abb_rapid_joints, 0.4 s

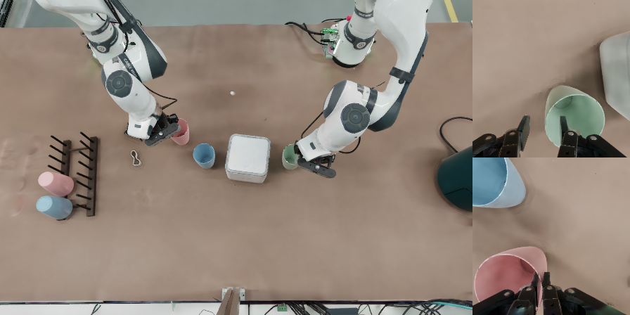R joints 17 11 14 -133 8 146 -4, 430 -232 111, -7 11 -99, 51 -85 -13, 4. L joints -16 22 -10 -116 -5 137 -1, 532 265 120, -9 -10 -99, -33 -94 13, 36. Camera 873 34 1054, -35 -1 -94, 0 100 -2
T_ROB_R: MoveAbsJ [17.3,11.2,14.2,-133.5,7.7,145.9,-4.5], vmax, fine, tool0;
T_ROB_R: g_MoveTo 4.0;
T_ROB_L: MoveAbsJ [-15.6,21.6,-10.1,-115.8,-4.7,136.8,-1.0], vmax, fine, tool0;
T_ROB_L: g_MoveTo 36.1;

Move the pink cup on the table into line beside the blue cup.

T_ROB_R: MoveAbsJ [15.2,16.1,11.9,-124.6,6.9,141.4,-7.9], vmax, fine, tool0;
T_ROB_R: g_MoveTo 0.5;
T_ROB_L: MoveAbsJ [-13.9,13.2,-10.2,-123.0,-5.4,135.4,3.9], vmax, fine, tool0;
T_ROB_L: g_MoveTo 36.4;
